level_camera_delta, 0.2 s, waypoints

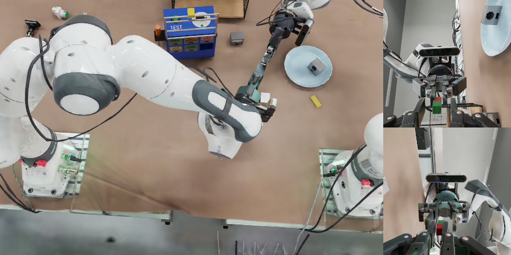R 249 882 563, -44 0 -90, 0 -100 0, 12. L 235 884 537, 44 0 90, 0 100 0, 36. Camera 1061, 0 94 34, 100 0 0

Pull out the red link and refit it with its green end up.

R500500500500500500488 L498498499500500500501
